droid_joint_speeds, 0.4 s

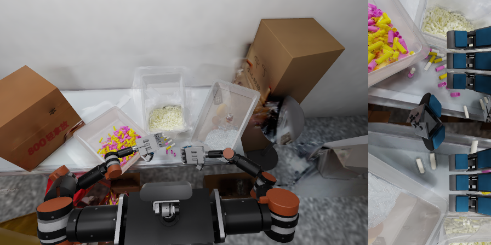R joints 139 -78 21 62 -63 35 -115, 431 -147 65, 53 -30 -80, -55 -84 -5, 19, tips -99 -69 133, -91 -99 128, -67 -116 125, -40 -130 120. L joints -128 -69 -32 105 122 23 38, 451 115 170, 37 14 -92, 73 -66 19, 20, tips -100 70 133, -91 102 127, -64 116 124, -36 127 116. Camera -103 -37 1370, 53 -4 -84, -5 -100 1

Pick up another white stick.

[-0.08, -0.12, -0.20, 0.11, -0.34, -0.04, -0.58, 0.83, 0.000, 0.000, 0.000, 0.000, 0.000, 0.000, 0.000, 0.000, 0.000, 0.000, -0.001, 0.001, 0.00, 0.00, 0.00, 0.00, 0.00, 0.00, 0.00, 0.84, 0.000, 0.000, 0.000, 0.000, 0.000, 0.000, 0.000, 0.000, 0.000, 0.000, 0.000, 0.000]
